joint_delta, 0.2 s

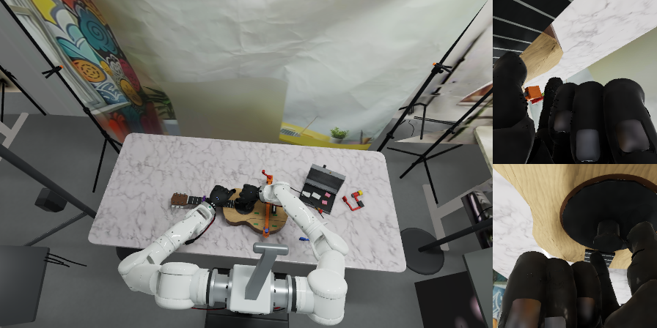R joints -50 -70 34 -73 -65 -44 14, 440 56 102, -42 26 -87, -52 -85 0, 37, tips 12 -130 211, 27 -164 199, 12 -122 113, 25 -126 115, 25 -115 98. L joints 78 -40 -43 -96 67 6 12, 472 142 104, 22 -41 -88, 91 -24 34, 33, tips -17 145 192, -6 179 196, -9 130 109, -4 126 98, 9 126 85. Camera -80 13 1416, 50 3 -87, 7 -100 0

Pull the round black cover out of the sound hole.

R500499494510492502488504t500500500i500500500 L499493504508503498506503t500500500i500500500r500500500
